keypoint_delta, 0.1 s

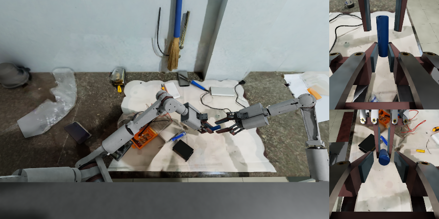R 249 641 330, -70 71 5, 7 -1 100, 38. L 216 668 332, 70 71 -6, -7 -1 -100, 16. Base. Head 0 56. Camera 806, 0 83 55, 100 0 0

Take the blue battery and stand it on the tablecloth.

R496503499499499494500499503 L500500500501500516499500484 B500500500 E500499
